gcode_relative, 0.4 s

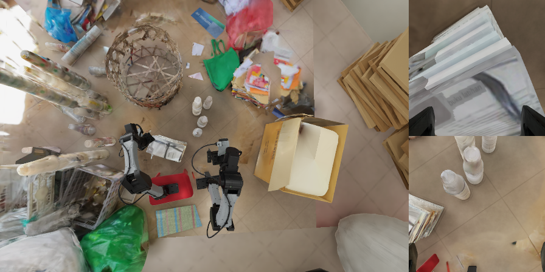R 269 -212 553, 46 2 -89, -1 -100 -2, 98. L 366 219 276, -11 -21 -97, 54 -84 12, 67. Camera 348 -75 1300, 0 -10 -100, -14 -99 9

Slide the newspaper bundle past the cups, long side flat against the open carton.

T2 G91 G1 X-2.3 Y32.8 Z-3.5 A-2.1 B3.1 C13.8 S67.1
